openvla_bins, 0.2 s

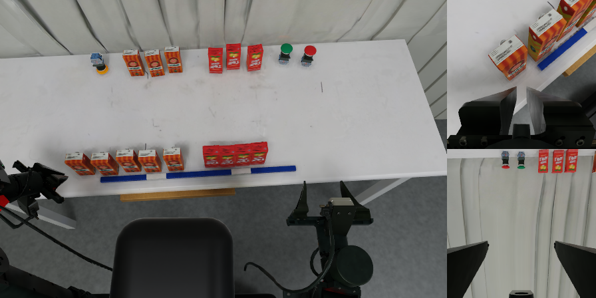R 219 83 689, -1 -88 47, -100 0 0, 79. L -441 76 862, 32 -7 95, 81 54 -23, 13. Camera 927, 0 -39 -92

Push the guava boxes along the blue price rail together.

128 128 128 128 128 128 242 116 129 138 127 138 155 35
